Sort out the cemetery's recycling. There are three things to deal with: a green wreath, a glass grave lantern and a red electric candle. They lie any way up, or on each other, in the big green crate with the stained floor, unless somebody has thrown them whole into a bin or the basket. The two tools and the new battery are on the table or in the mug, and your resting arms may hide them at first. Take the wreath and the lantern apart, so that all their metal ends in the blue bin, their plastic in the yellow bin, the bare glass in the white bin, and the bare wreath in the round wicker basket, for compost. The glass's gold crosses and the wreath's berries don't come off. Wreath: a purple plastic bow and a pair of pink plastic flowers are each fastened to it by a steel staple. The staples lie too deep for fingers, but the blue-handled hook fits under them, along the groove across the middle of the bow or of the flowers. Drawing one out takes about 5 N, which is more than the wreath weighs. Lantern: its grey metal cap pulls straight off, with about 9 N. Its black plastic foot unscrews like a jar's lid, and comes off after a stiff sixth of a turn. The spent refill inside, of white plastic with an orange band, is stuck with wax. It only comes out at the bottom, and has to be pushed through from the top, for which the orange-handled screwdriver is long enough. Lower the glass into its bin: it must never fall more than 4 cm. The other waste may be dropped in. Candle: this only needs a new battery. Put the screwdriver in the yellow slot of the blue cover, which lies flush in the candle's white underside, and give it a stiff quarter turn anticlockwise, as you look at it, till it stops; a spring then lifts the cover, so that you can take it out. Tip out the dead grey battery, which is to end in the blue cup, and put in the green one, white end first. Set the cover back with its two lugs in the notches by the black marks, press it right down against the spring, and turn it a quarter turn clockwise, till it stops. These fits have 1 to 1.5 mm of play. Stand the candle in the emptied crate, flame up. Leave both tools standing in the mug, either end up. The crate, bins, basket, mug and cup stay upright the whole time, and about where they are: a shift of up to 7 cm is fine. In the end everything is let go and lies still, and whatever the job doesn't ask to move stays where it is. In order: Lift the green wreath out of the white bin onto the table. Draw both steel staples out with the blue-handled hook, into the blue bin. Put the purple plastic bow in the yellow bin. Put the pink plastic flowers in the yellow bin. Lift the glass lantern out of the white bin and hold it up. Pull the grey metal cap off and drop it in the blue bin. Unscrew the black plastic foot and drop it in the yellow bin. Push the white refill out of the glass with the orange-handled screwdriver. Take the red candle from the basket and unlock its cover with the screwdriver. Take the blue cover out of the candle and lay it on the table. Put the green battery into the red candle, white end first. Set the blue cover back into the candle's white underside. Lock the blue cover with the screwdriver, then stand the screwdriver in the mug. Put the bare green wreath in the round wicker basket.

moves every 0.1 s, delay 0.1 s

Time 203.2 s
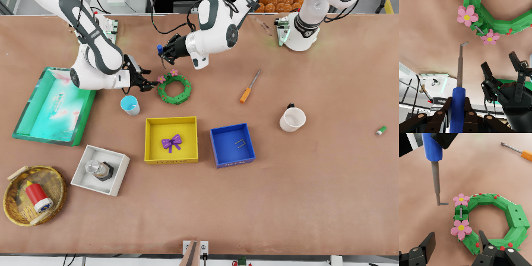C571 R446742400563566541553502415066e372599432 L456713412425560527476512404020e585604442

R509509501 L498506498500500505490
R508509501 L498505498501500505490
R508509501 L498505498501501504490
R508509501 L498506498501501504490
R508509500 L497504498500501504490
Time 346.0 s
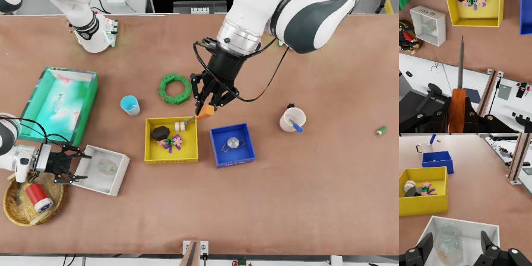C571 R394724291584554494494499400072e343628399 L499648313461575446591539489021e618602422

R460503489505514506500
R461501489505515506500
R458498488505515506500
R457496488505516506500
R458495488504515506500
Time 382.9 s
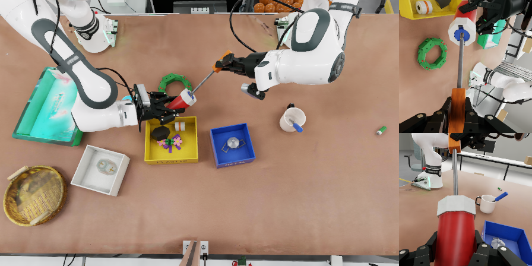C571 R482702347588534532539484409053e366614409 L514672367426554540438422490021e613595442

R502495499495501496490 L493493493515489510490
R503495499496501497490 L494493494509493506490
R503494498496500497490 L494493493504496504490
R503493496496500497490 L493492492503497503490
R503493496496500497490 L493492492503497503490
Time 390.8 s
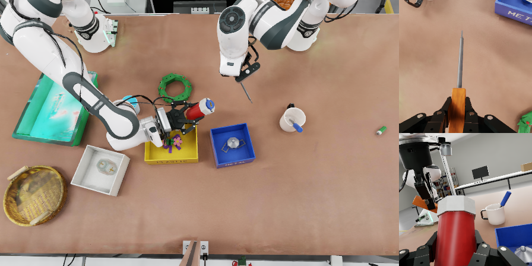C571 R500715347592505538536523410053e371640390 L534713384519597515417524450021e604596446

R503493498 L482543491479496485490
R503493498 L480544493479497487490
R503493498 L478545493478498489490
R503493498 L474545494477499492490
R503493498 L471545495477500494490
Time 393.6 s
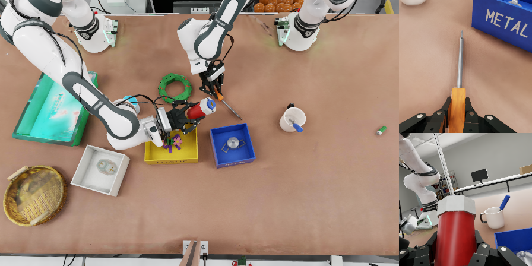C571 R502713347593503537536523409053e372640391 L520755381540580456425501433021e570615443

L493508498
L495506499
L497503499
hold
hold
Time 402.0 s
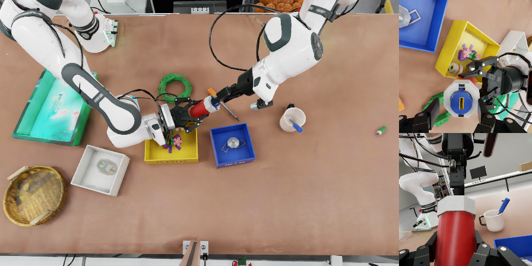C571 R505707346593506537535523409053e373636393 L514696346435576494433439458057e609595442

R506496502500498505490
R504497502499498505490
R503498501499498505490
R502499500499498505490
R501499500500498505490
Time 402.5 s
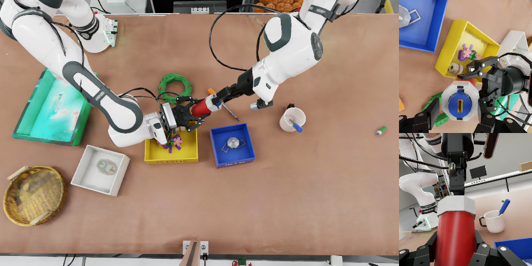C571 R506706346593507537534523409053e374636393 L514696346435576494433439458057e609595442

R501500501500498504490
R501500501500497504490 L500500500500500500460
R501500501499497504490 L500500500500500500460
R501500501499497504490 L500500500500500500460
R501500501499497504490 L500500500500500500460
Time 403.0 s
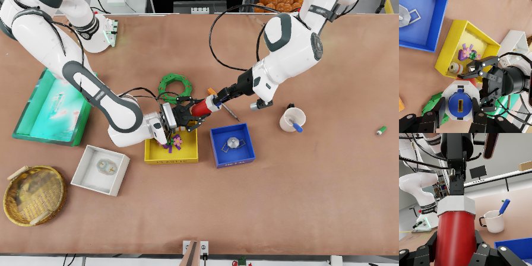C571 R506706346593507537534523409053e374636393 L514695346435576494433439458037e609595442

R501500501500498504490 L501502501500500499466
R501500501500498504490 L501502501500500499466
R501500501500498504490 L501502501500500499466
R501500501499498504490 L501502501
R501500501499498504490 L501502501
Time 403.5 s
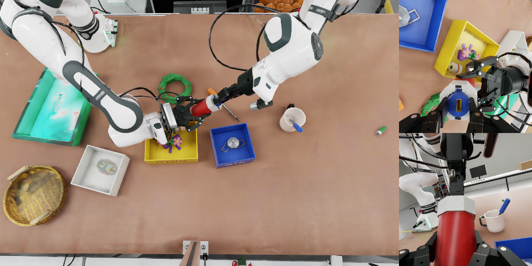C571 R506706346593507537534524409053e374636393 L514695345435575494433438458033e609595442

R501500501499498504490 L501502501
R501500500499498504490 L501502501
R501500500499498503490 L502500501
R501500500499498503490 L504499501
R501500500499498503490 L505498501
R501500500499498503490 L506496501
R501500500499498503490 L508494501
R501500501500498503490 L509492502
L512488502
L514484503
R499501502 L518479504
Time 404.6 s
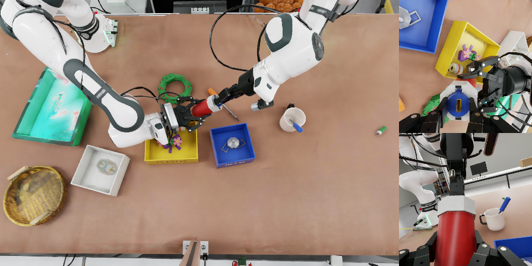C571 R507706346592510538535524409053e375635393 L515695345435576494432439459033e610595442

R498502502 L520476505
R497503502 L518479505
R497503502 L515483506
R497503502 L512489507
R497502502 L510494508
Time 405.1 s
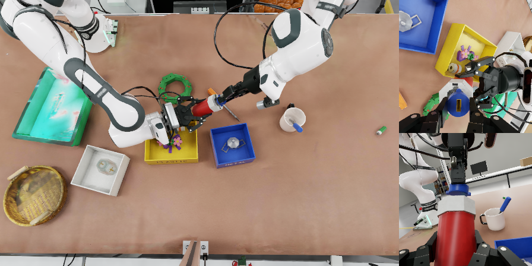C571 R507706346592510538535524410053e375635394 L517690344435575494433438459033e612594444

R498501502 L510496508
R498500501 L510496508
L510495507
L509494507
L509494507
L509494507
L509494507
L509494507
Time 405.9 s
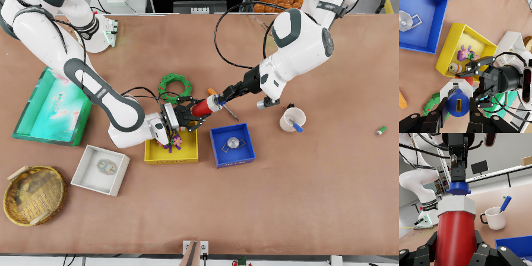C571 R507706346592510539536524410053e375635394 L518690344435576494433438459033e612594444

L509494507
L507496506
L504498504
L502500502
hold
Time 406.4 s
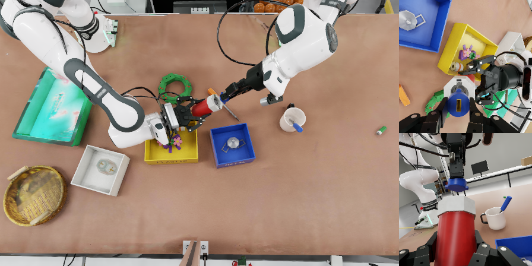C571 R507706346592510539536524410053e375635394 L520689346435576494433439459033e614594446

hold
hold
R485504501498497503490 L513507499500501498490
R470507502497494505490 L526513499499503496490
R458508502496492507490 L536518499499504494490
R451508501496491507490 L542519499499505494490
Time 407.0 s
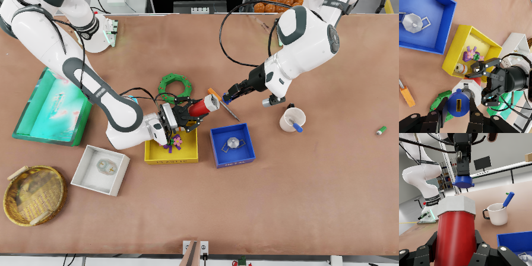C571 R503708347589514543539524411053e374634394 L524691346437578494430441459033e615593446

R449508502496491507490 L543519499498506494490
R451509504496491507490 L542518500497506494490
R452509506496491507490 L541518500497506494490
R453510507496491508490 L540518500497507494490
R454510507496491508490 L540518500497507494490
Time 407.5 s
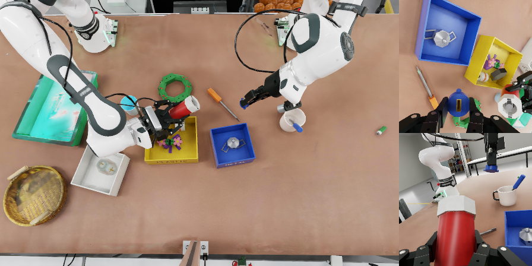C571 R483711347581526553548523415053e370631395 L540699345445583497423448462033e617593446

R454509506496491508490 L541518499497507494490
R454509506496490507490 L541518499498507494490
R454509506496490507490 L540518499498507494490
R455509504496490506490 L540518499497507494490
R456508503495490506490 L540518498497507493490
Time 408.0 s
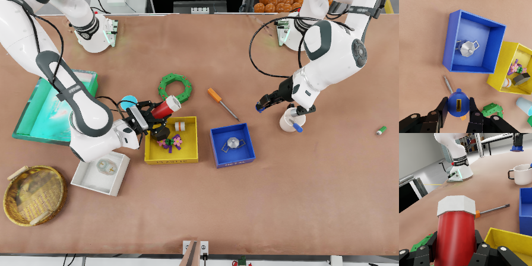C571 R464716349570538561556526421053e367628397 L556707345453588499417455467033e619593446

R457508502495490506490 L540519498497507493490
R457508501495490505490 L540518498497507494490
R457508500494489505490 L540518497498507494490
R457508500494489504490 L541518496498507494490
R457509500494489503490 L541518495498507493490
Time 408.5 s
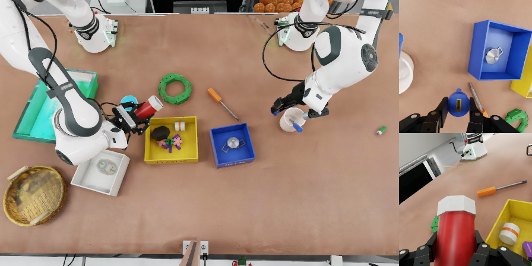C571 R446720350556548567562530427053e364626398 L572714345462592500411463473033e621593445

R456509500494488503490 L542518495498507493490
R456509500494488503490 L541518494498507493490
R457509500494488503490 L542518493498507493490
R457509500494488503490 L543518492498508493490
R457509501495488503490 L543518492498508492490
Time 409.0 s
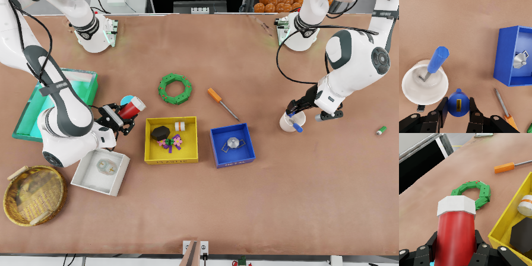C571 R427723351542557571567533434053e363625399 L589719345470595501407471478033e622593445

R459508501494488504490 L544519491498508492490
R461508501494488504490 L544520491498508492490
R465507502494489504490 L542520490497507492490
R474505503492490504490 L543523489497507492490
R482504505491492505490 L543525489497507492490
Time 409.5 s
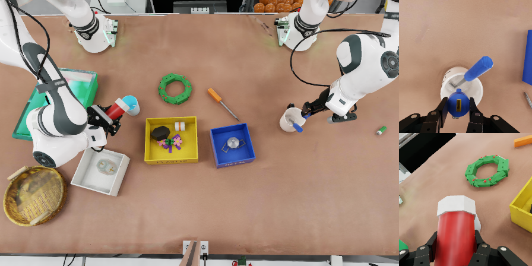C571 R411726350527565571571537440053e362623401 L606723345480598502403481484033e624594443

R489504506490493505490 L540526489497507493490
R496504506488494506490 L540529488497507493490
R500503506486495507490 L540532488497507492490
R503503506486496507490 L539532489498507492490
R504502506486497508490 L539534489498507492490
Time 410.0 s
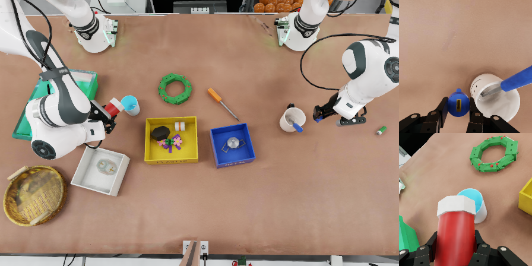C571 R406726350516575564571537439053e363617406 L621731344489599502401489489033e624595438

R504501506486498509490 L539536488498507493490
R503502505486498509490 L538535488498507493490
R504502505484498510490 L535540489498507493490
R504501505483498511490 L532544489498507494490
R503501505486498508490 L522535490498506495490
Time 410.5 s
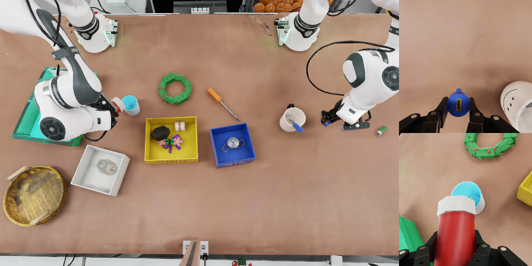C571 R406726351505586551566536434053e367609415 L634742343497600501400497494033e622598430

R504500505486498509490 L513534490498504497490
R503500504485498510490 L505532490498503499490
R504500504483498511490 L501527489498503500490
R506499505482497512490 L500524489498503500490
R508498507482497512490 L499521489
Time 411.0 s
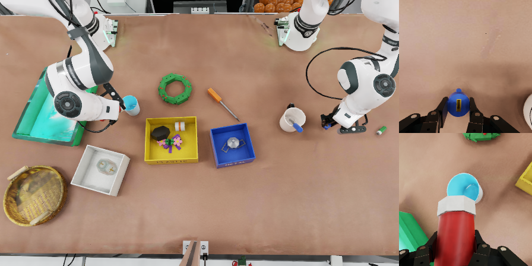C571 R406725352492593536561533428053e370603424 L638752344501600501400501497033e620602423

R508497508482497512490 L499519488
R509496509482497511490 L499515488
R509496509482497511490 L500512488
R510496509483496510490 L500509487
R511496509483496510490 L499508487
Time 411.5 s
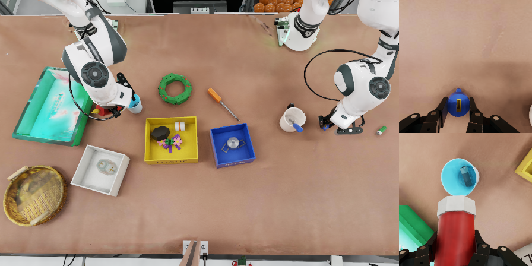C571 R407723354474595516555528421053e373599434 L638756344501600501400501497033e619604420

R512497508484496510490 L499507489
R512497508484496509490 L499506490
R512498506488496506490 L499505490
R512498506489496506490 L500505491
R511497505488496507490 L500505491
